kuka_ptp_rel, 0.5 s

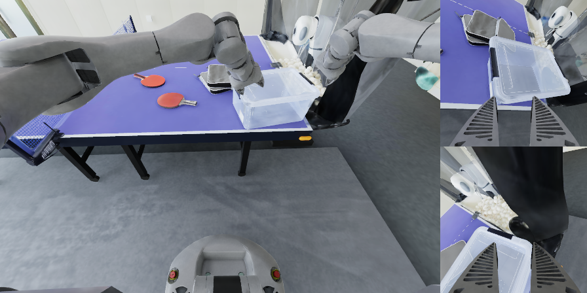R joints 47 -54 -110 -81 151 13 -51, 795 -426 273, 67 -30 -68, -70 -58 -42, 70. L joints -32 26 85 -91 -139 7 57, 696 -105 271, 60 -34 -72, 0 -90 43, 72. Base. Head 0 48. Camera 49 25 650, 66 0 -75, 0 -100 0

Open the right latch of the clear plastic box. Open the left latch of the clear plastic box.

R: PTP_REL {A1 0.11, A2 0.03, A3 -0.15, A4 0.00, A5 0.23, A6 0.06, A7 0.06}
L: PTP_REL {A1 -0.08, A2 0.02, A3 0.04, A4 -0.04, A5 -0.08, A6 -0.05, A7 -0.01}
SET_base({forward 7.4, left -1.8, turn_left 0.42})
